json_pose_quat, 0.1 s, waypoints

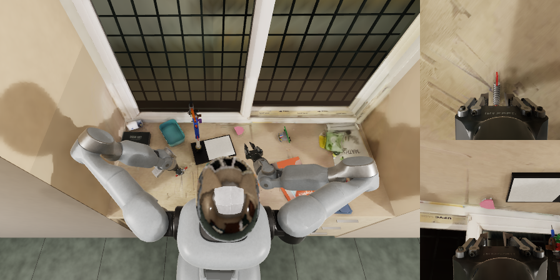R 490 -158 166, 86 21 -47, -24 97 -1, 28. L 392 222 17, 18 -18 -97, 74 68 2, 31. Camera -151 26 1309, 50 2 -86, 0 -100 -2
{"right": {"position": [0.490, -0.158, 0.166], "rotation": [0.513, -0.107, 0.850, 0.059], "gripper": 0.028}, "left": {"position": [0.392, 0.222, 0.017], "rotation": [0.121, 0.400, 0.907, -0.045], "gripper": 0.031}}

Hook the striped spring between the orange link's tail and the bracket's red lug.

{"right": {"position": [0.490, -0.159, 0.166], "rotation": [0.509, -0.111, 0.851, 0.059]}, "left": {"position": [0.393, 0.221, 0.014], "rotation": [0.122, 0.400, 0.907, -0.044], "gripper": 0.029}}
